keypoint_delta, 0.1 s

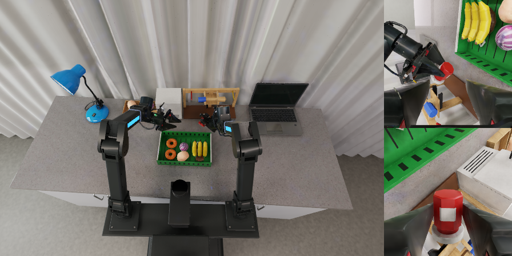R 67 967 601, -52 69 50, -71 -67 20, 38. L -77 896 547, 86 51 5, -50 86 -4, 53. Camera 1094, 0 86 50, 100 0 0

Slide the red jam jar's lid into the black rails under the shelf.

R521526504501433572548495540 L500499499497504499502496500
